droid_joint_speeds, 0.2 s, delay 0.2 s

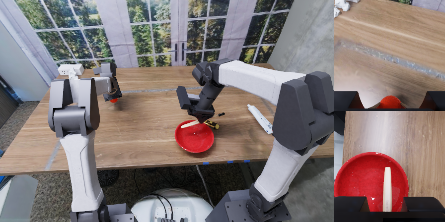R joints 19 101 83 -64 -17 -73, 320 -131 106, 2 31 -95, 100 4 4, 11. L joints -1 126 94 -11 -15 -14, 559 269 50, 70 24 -67, 33 -95 0, 31. Camera -98 55 622, 68 -7 -73, -10 -99 0

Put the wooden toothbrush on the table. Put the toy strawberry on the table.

[-0.27, 0.63, 0.60, 0.52, -0.12, 0.84, 1.00, -0.45, 0.14, 0.23, -0.10, 0.04, 0.04, 0.61]
